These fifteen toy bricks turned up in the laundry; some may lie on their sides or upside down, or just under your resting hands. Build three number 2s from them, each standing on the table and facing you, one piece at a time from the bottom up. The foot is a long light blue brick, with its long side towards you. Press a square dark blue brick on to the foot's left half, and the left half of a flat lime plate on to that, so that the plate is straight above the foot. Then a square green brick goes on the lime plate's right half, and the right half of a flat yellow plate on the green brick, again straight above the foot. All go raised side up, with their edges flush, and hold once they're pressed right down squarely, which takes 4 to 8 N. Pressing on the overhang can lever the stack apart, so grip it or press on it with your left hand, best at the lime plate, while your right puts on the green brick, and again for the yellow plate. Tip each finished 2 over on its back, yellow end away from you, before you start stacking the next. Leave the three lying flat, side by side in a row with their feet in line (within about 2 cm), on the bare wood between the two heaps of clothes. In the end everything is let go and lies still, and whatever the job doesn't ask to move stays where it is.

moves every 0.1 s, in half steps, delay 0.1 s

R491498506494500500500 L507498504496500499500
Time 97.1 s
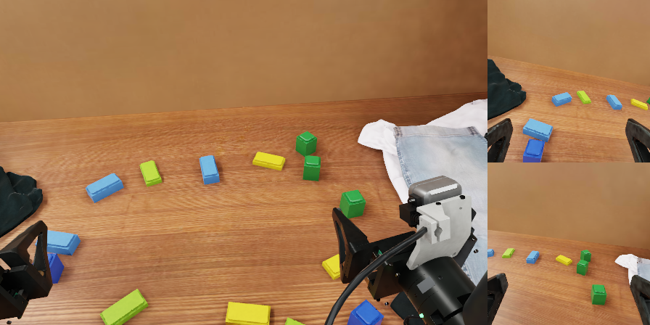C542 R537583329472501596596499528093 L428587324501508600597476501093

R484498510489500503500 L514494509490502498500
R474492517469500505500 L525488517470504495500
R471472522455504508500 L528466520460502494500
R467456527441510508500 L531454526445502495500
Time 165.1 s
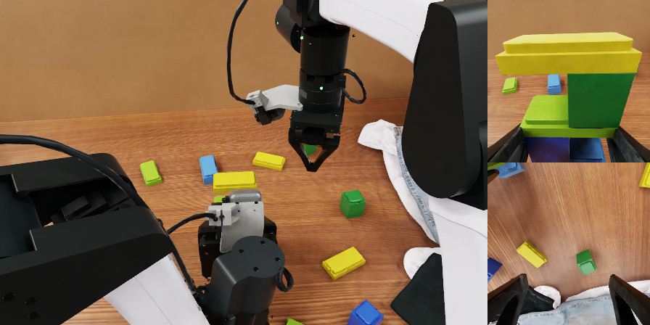C542 R526595365502600499525500597061 L494611351493514599600507506061

R510496510 L466408517477506505490
R508496509 L473400521476508498490
R504498504 L479408524472506491490
L486410528472504486490
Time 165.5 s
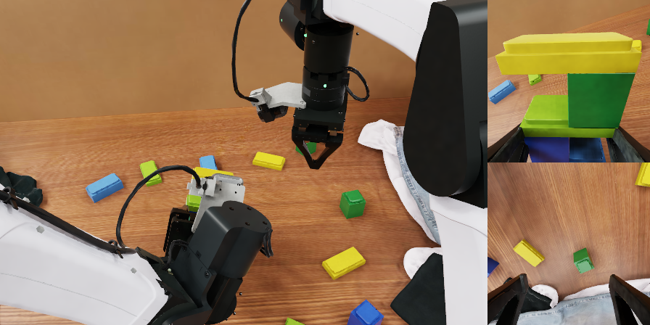C542 R527595366502600500525499597061 L482609349488539591595530500061

L488412531471502478490
L488416531469500477490
L488434534466496477490
L490450532462496478490
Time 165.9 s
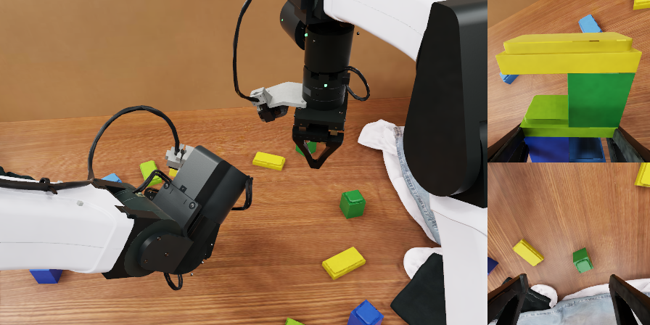C542 R527595366502600500524499597061 L473608348482565574594534493061

L488454534462494476490
L487458535463492474490
L487464535464490471490
L484464535465488470490
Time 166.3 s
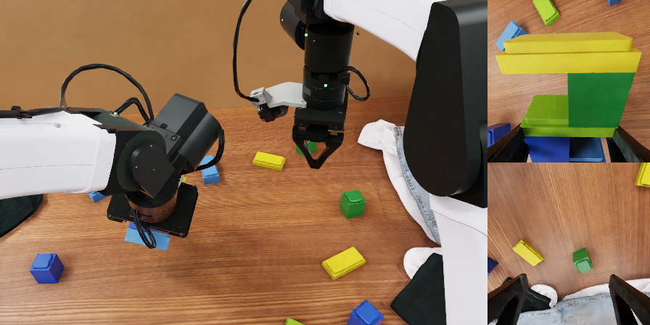C542 R527595366502600500524499597061 L464608348479586547595528491061

L483468537466486469490
L480472539469486469490
L477478539471484467490
L474484539473484467490
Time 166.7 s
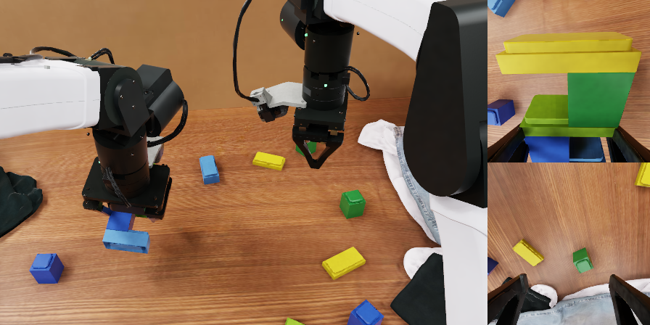C542 R527595366502600500524499597061 L455609348484597516598517497061

L473492538478486469490
L471500539481488469490
L476518532490494476490
L478532529497500480490
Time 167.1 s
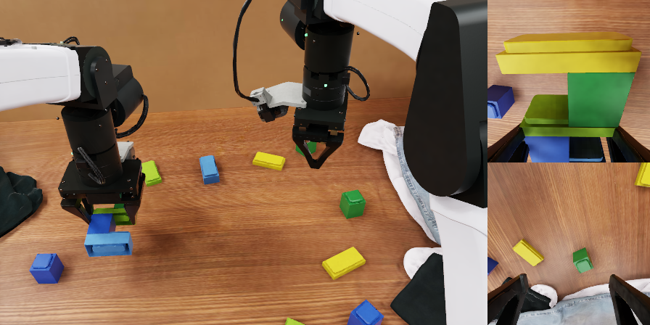C542 R527595366502600500524499597061 L447613348494600492599506510061

L493532527504506487490
L501534524509508492490
L505522523511508494490
L505510523510508496490
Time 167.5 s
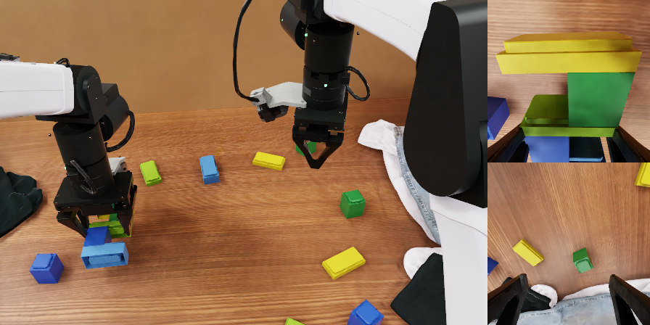C542 R527595366502600500524499597061 L444621348499599487599502512061

L504498527511508497490
L504492530513508496490
L504488530513506496490
L504488530513506496490
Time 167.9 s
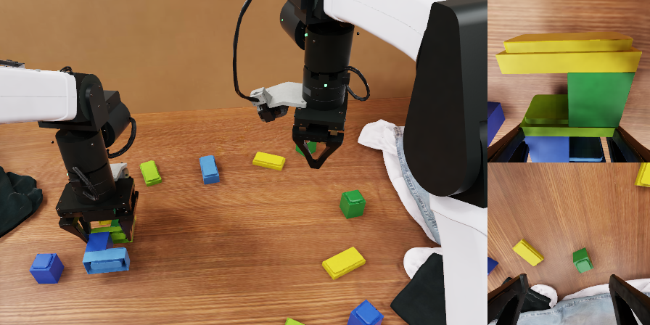C542 R527595366502600500524499597061 L444623347500599486599502511061

L504488530513506496490
L503488528514506497490
L503488523511506497490
L501488518507504499490
L501488513507502499490
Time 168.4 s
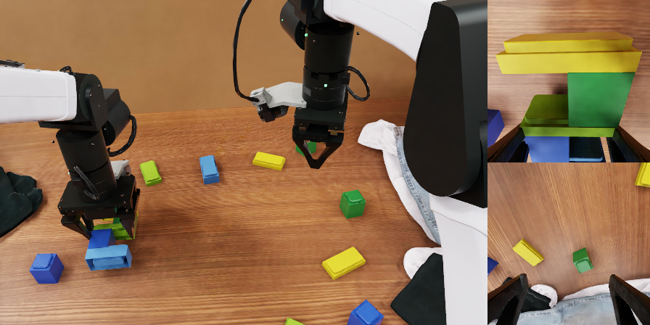C542 R527595366502600500524499597061 L444623349500599489600501509061

L501488513507500499490
L501488513
L501488510
L501488510
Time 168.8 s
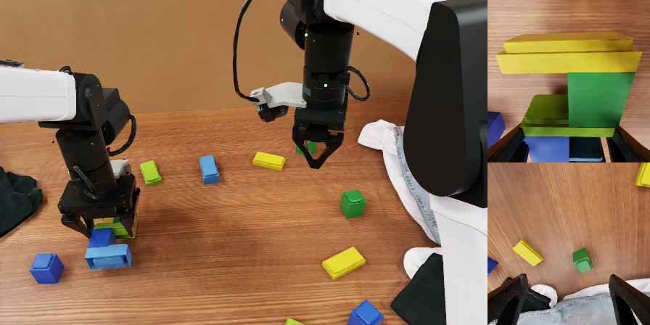C542 R527595366502600500524499597061 L444623350501599490600500508061

L500490506
L500492503
L501492501
L501494501
L501494501
L501494501
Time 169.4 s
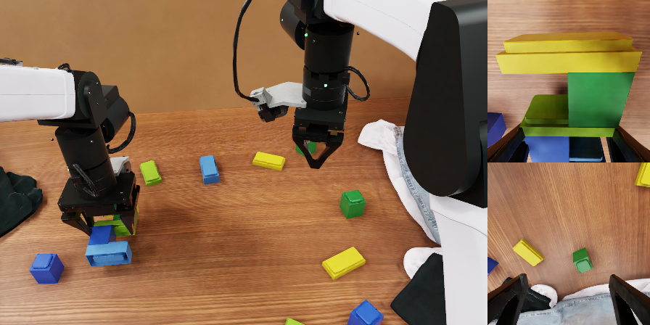C542 R527595366502600500524499597061 L444622350501600491600500508061

hold
hold
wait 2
R502490484503500500500 L500510500
R502480470507502501500 L500520500
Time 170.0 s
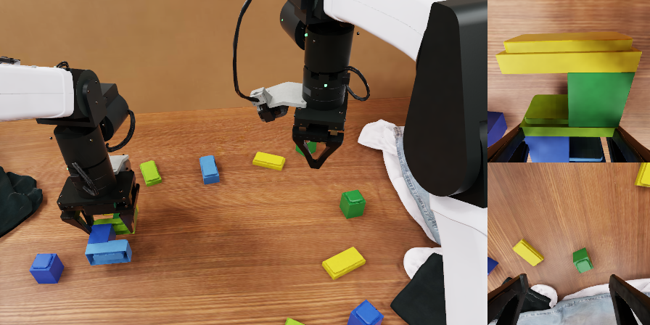C542 R527595366502600500524499597061 L444622351501600492600500508061

R509480432504512501500 L500528497
R512472404506520503500 L499536487493500501490
R520472383504536501506 L497540480490500501490
R520480374503550503506 L496546476489500503490
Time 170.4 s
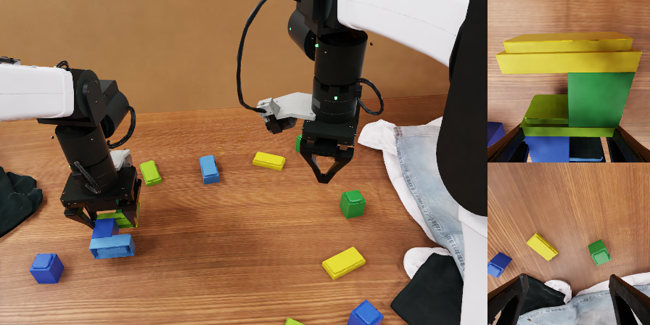C542 R530594356502600499531500595062 L445622354502600497600499508061

R520496372500560503507 L495544472486500503533
R520506374499566501500 L496540470486500503533
R525526380494568500500 L496530473487500501520
R528540386493570499500 L496520476489500503500
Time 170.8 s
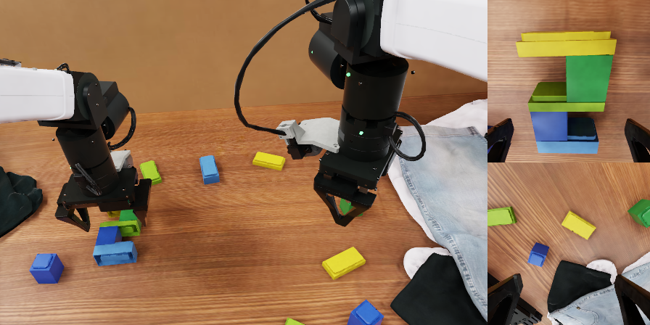C542 R535594335503600498557500582069 L445623354502600498600498508092

R524566401493558499500 L496494482493500501500
R518582412497548500500 L497470489497500500500
R511590436499532501500 L499440493
R506588452497520503500 L501416499
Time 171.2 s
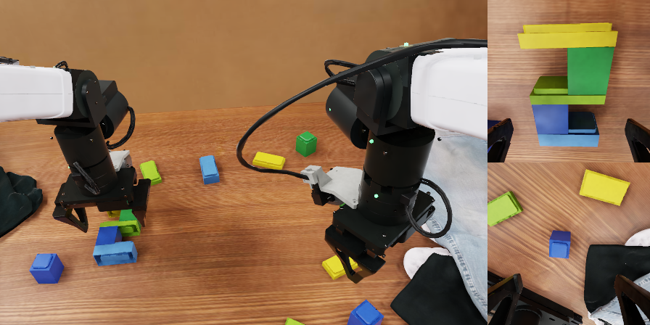C542 R539605320503600495577501564069 L445620353502600497600499508093

R500566472497510503500 L518434513503500503500
R499548476 L537462526503500506500
R497526483 L566474561517494506490
R497518483 L590478591528492506490
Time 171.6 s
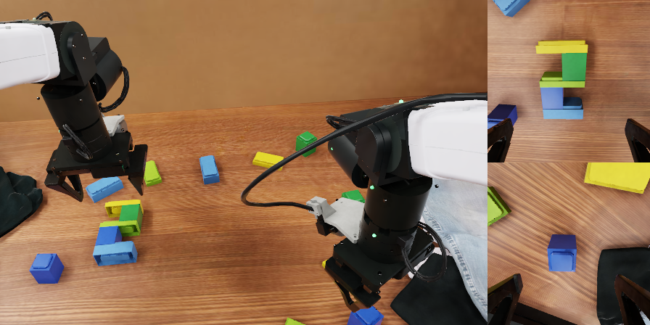C542 R540614318503600495581501559069 L448605358503600505600496509091

R497512483 L598488606535486507484
R496512484 L598496614538482507489
R496512484 L584520608531478509492
R497512486 L572544605527476510500
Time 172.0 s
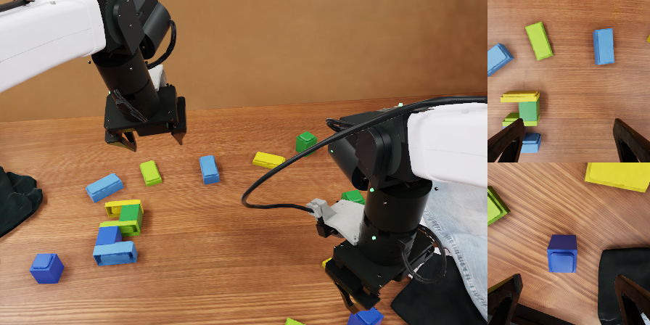C542 R540615317503600495581501559069 L466595377505595531599491510073

R497508489 L565568598521476513500
R497504494 L564578591518478516500
L543624556501484518500
L521664521486488522500
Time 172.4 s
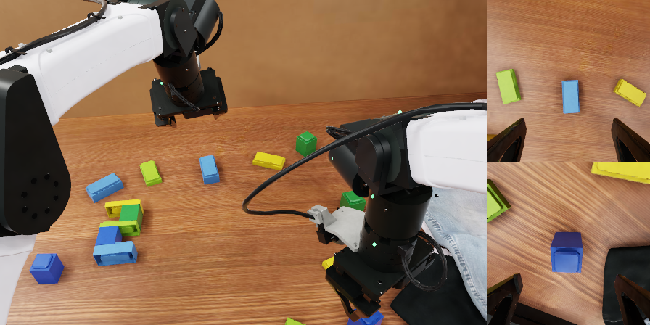C542 R540616316502600493581502558069 L479598394501589546598489517071

L499654501481492521500
L494620500486494517500
L494576497491496514500
L493558493491496511500
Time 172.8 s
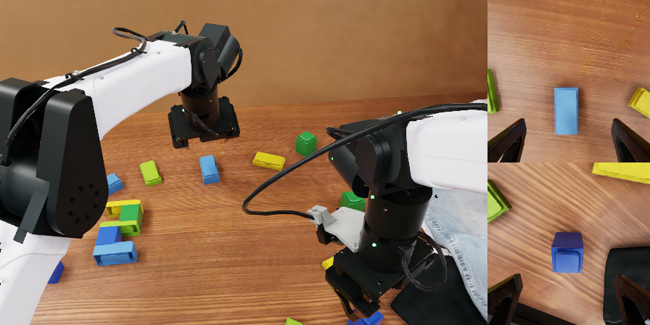C542 R540616316502600493581503558069 L481613397496590542598495521071

L496556493491498511500
L496556493493498510500
L496558493491498511500
L494558491491498511500
L496554490490498510500
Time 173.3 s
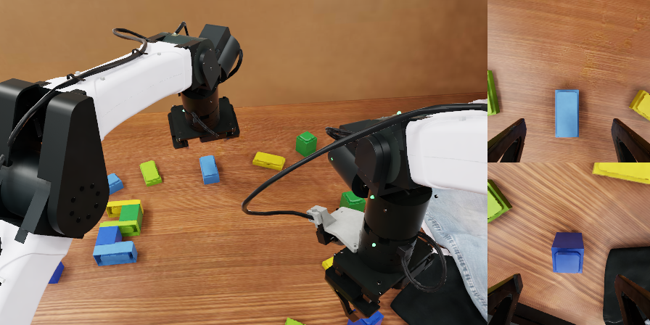C542 R539616316502600493581503558069 L480615397494590542598496522071

L499534490494500506500
L501512493
L500500494
L499500496
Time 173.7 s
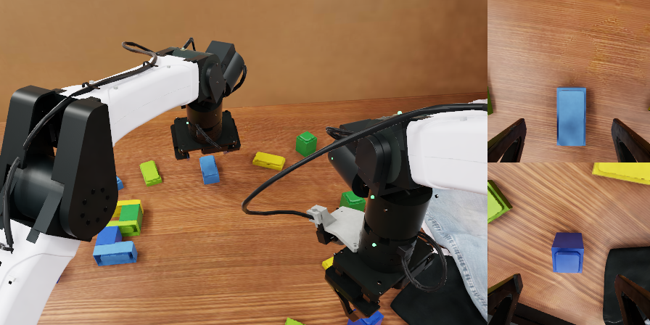C542 R539616316502600493581502558069 L480621396491591539598500522071

hold
L500494500
L501490501
L501490501
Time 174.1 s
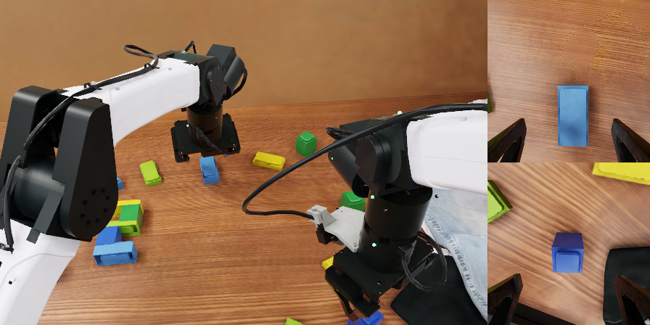C542 R539616316502600493581502558069 L480622396491592539598501522071

L501490501
L501490501
L501490501
L501490501
L500512497499500501500
L500534492496502501500
L500550492
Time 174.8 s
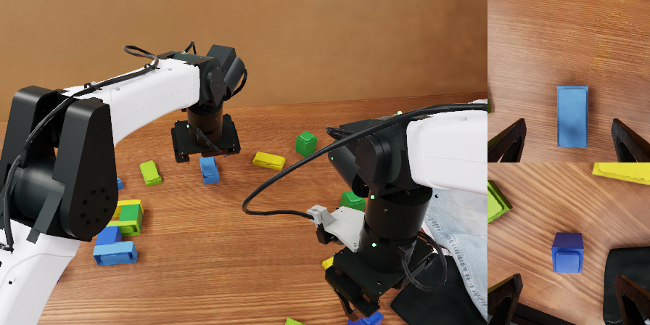C542 R539616316502600493581502558069 L480623396491592539598501522071

L501558493499502501500
L503546497
L501536496500502500500
L501520499
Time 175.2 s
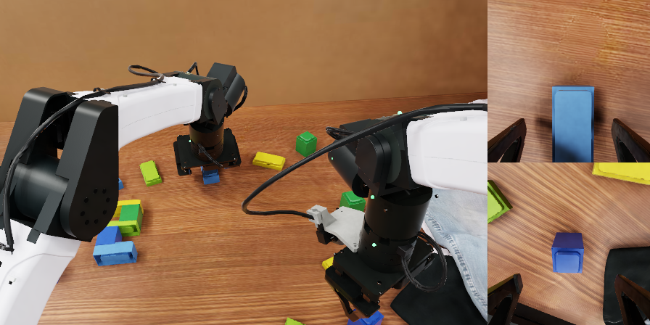C542 R539616316502600493581502558069 L480630396491591539598500522071

L500512494
L500508494497500503488
L500508494496500501488
L499508496497502503484
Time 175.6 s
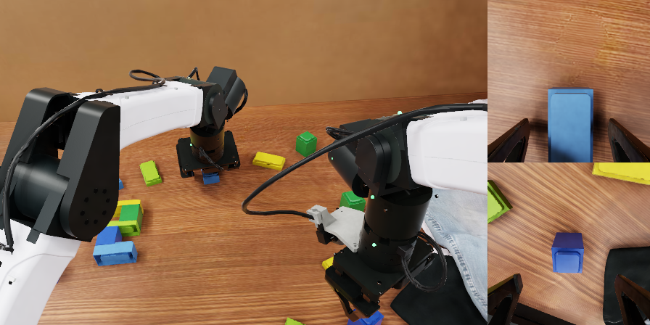C542 R539616316502600493581502558069 L480631396491591540598500522062

L499508496499500501489
L500504500499500501481
L500500503500500500485
L501500504500500500478
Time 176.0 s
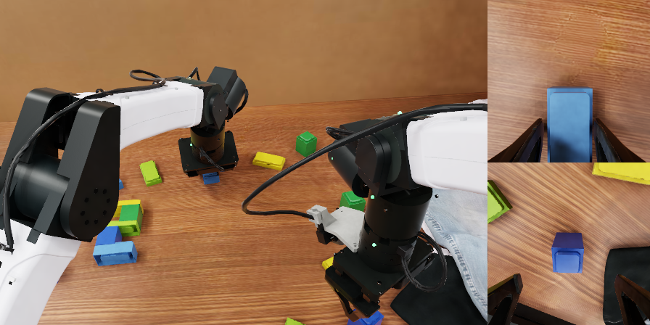C542 R539616316502600493581502558069 L481631396491591540598500522039

L501500504500500500485
L501462507504500499490
L503426509506500497491
L507418499503508497491
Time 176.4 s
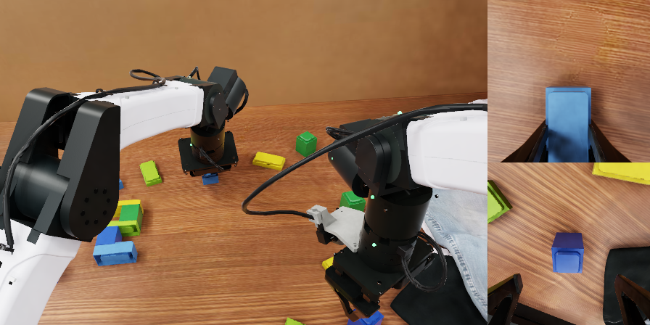C542 R539616316502600493581502558069 L480631395490592538598501522030

L513412496506516494490
L521420479501538496490
L529434458494558497490
L535456441489578500490
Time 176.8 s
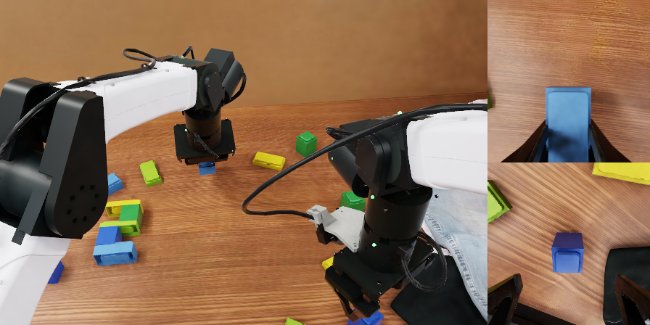C542 R539616316502600493581502558069 L480621392493592538599502513030

L540472435487590501490
L542482434490598498490
L545482434493602496490
L545482431494604494490
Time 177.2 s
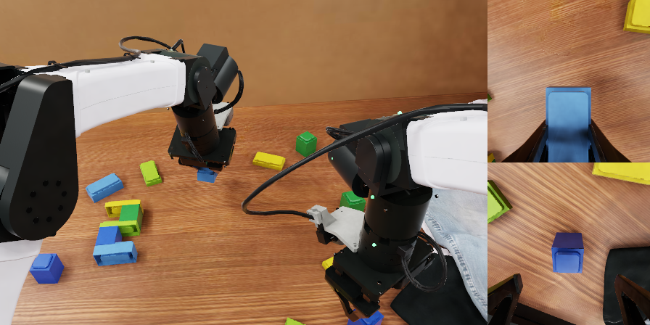C542 R539616316502600493581502558069 L483618381505595531596503473030

L546482433497604491490
L547486431502604487490
L549490430504604484490
L547492426507604482490
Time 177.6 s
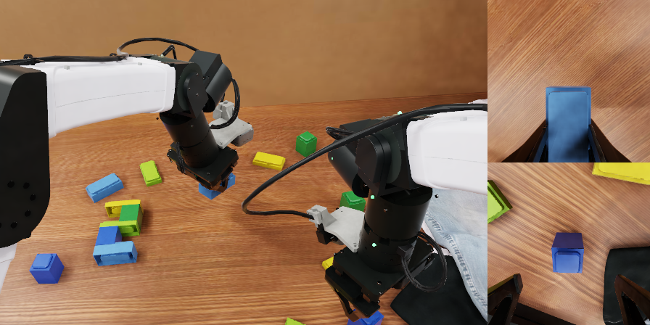C542 R539616316502600493581502558069 L487618370519596521573501431030

L547494426510602479490
L547498428510594476490
L546500433510586476490
L542510440510568479490
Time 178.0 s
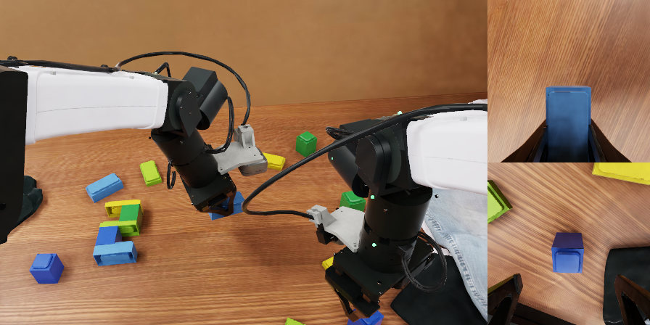C542 R539616316502600493581502558069 L491620359532594510534499406030

L539516445509552480490
L529536461503532486490
L520554475496518490490
L513546487496510493490
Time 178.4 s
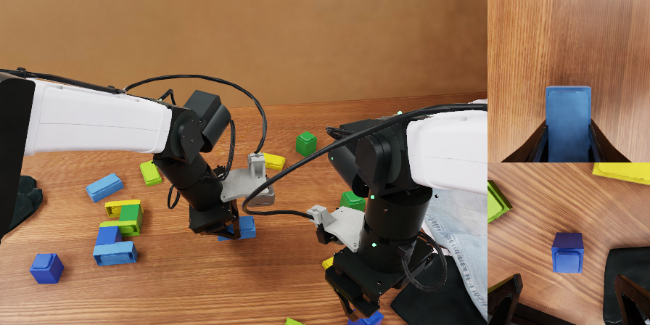C542 R539616316502600493581502558069 L494625353538592506511502401030

L511544492494506494490
L509540489490504496490
L509534486490504496490
L509528486490504496490
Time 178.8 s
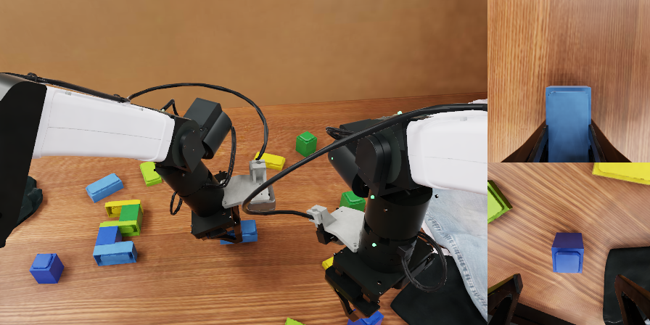C542 R539616316502600493581502558069 L495628353539592507510503401030

L507524487492504494490
L509524489492504494490
L507524487492504494490
L506520489493504496490
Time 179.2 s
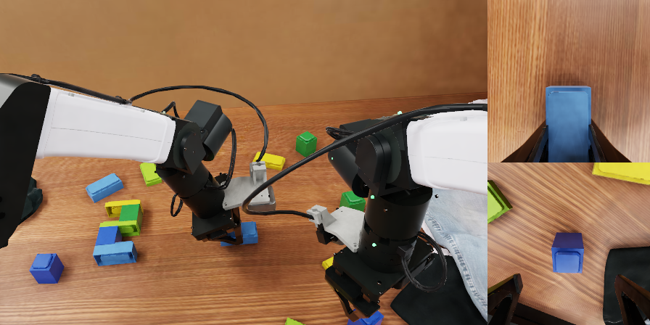C542 R539616316502600493581502558069 L495629353540592506510502400030

L504512493494502497490
L504502499
hold
hold
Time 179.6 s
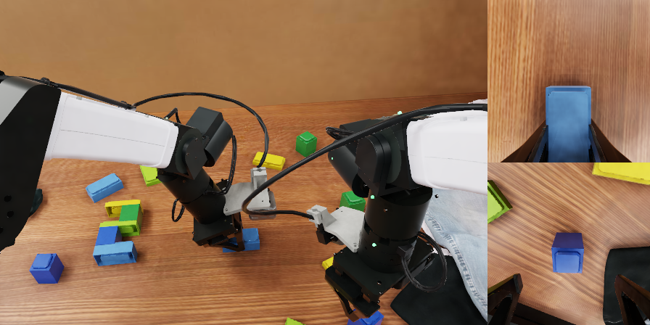C542 R539616316502600493581502558069 L496631351541591503508499400030

hold
R500512497 L500498500500500500534
R500524494 L500496500500500500534
R500546492504500501500 L500488503501500501520
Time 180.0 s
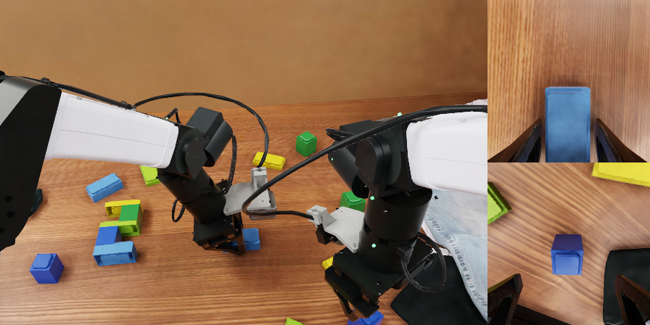C542 R539617316502600494581502559069 L496631351542591502508499400053

R500560492508500503500 L500478506503500500500
R502550490 L497450514509500497500
R503534492504500501500 L497422525514498494500
R500516497 L490392527514498494500
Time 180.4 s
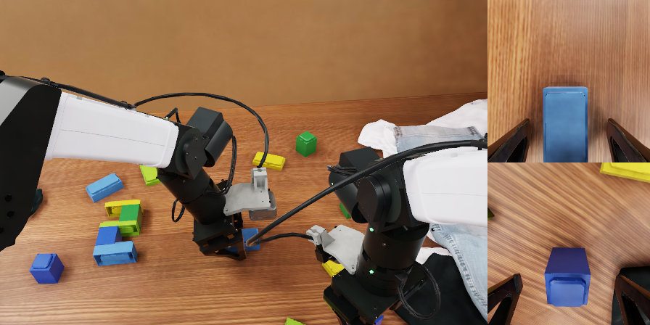C542 R539626315500600499581500559069 L496631350542591501508497400063

R501508496 L483364528516498493500
R500502497499500501489 L463352553520494492500
R500502500500500500489 L443360573521488490500
R500502500500500500484 L417394601518482493516
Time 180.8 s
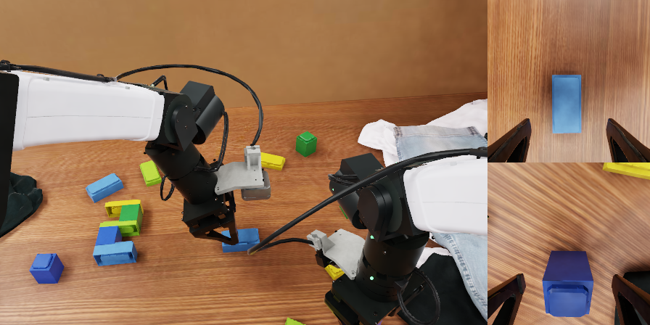C542 R539627315500600500581500559062 L492618352541591501509497400063

R500502500499502501489 L401420619516478496516
R500504497499500501481 L393430633516476496520
R500504500499500501485 L388446635514474497513
R500504497497500500478 L391468623511476500509
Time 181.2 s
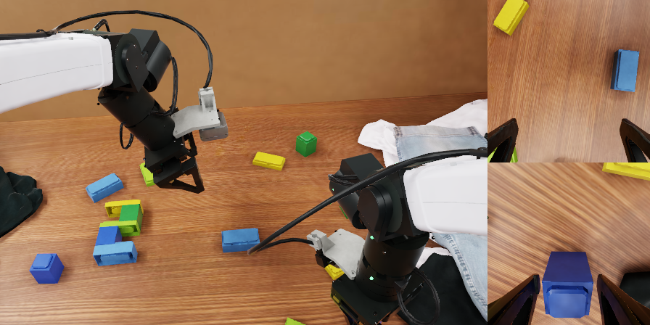C542 R539627315500600500581500559039 L476606372543590513522503403087

R499502499499500501484 L397480618511476500500
R497476506504500501490 L403496606507478501500
R496448513508500503490 L403508598504480501500
R487414524510504504490 L420550561494486503500
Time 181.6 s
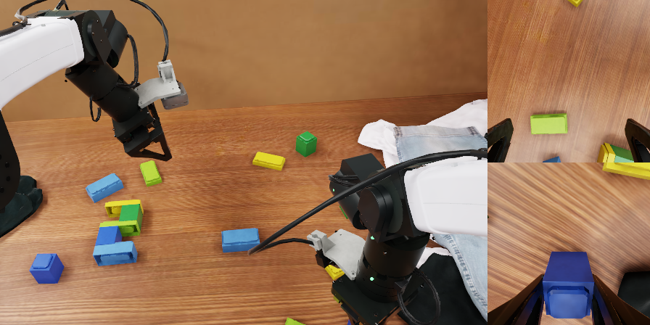C542 R540627314500600500581500559031 L460606391540589520535505407093

R474390542511506506490 L438588525483490503500
R447400569507520504490 L467578504486496503500
R424418583503532503490 L486548503493498501500
R407444597500546503490 L493506504
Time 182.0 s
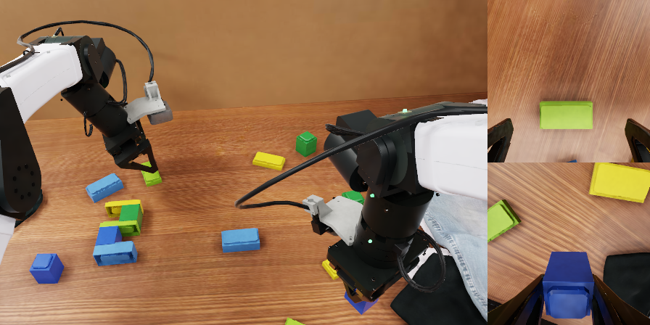C542 R535612320499600502583500556031 L451621395539591514540497408093

R403458601500554503490 L491490506
R400468604501558504490 L493490504
R397476604501560504490 L493490504
R397496595500558503490 L493490504
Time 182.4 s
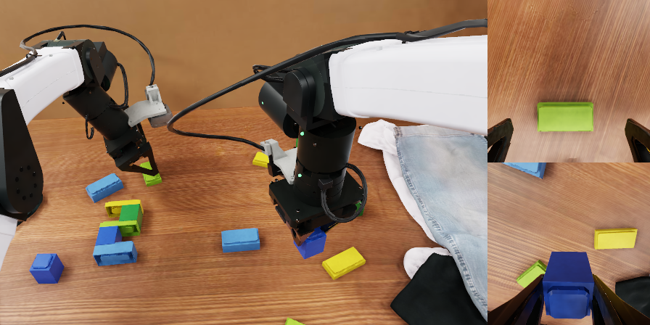C542 R519606336498600502593501537031 L451622395539591514540497408093

R397512589500554503490 L493490504
R409528573499544501490 L493492504
R416536560499534501490 L493492504
R436544535500522500490 L493492501
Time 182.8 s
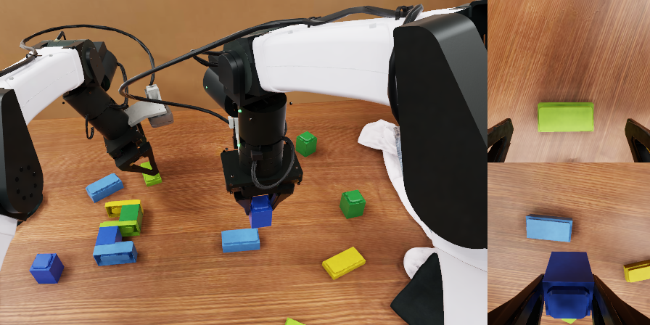C542 R503609349498600502599502515031 L451622395539591514540497408093

R452548516501514501490 L493492501
R469540508501508501490 L494492500
R480534503 L496492499
R493530496496504496490 L499492499
